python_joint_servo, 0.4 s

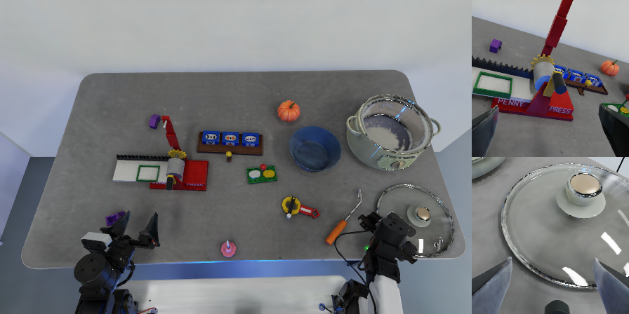R joints -25 41 10 -7 18 16, 198 -459 67, 50 -61 -62, -76 -65 1, 69. L joints -1 -1 8 -19 15 -18, 223 247 163, 93 -29 -23, -19 -91 37, 88. Camera -2 3 914, 47 -1 -88, -3 -100 0
right.servo_j([-0.444, 0.723, 0.179, -0.128, 0.316, 0.272])
right.gripper.move(0.069)
left.servo_j([-0.026, -0.023, 0.143, -0.336, 0.266, -0.322])
left.gripper.move(0.088)

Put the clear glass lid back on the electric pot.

right.servo_j([-0.709, 0.937, 0.295, 0.009, 0.097, 0.113])
right.gripper.move(0.070)
